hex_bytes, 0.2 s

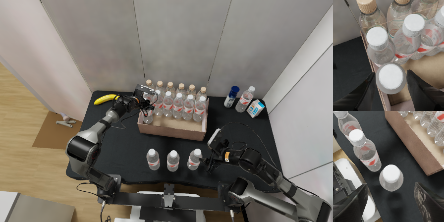R 169 798 273, -50 79 36, 59 1 80, 62. L -123 838 577, 25 78 58, 91 1 -41, 44. Camera 1057, 0 85 53, 100 0 0

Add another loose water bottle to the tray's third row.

7FE8038EB7FC8187FC60180B8306D27EE7F28308C6
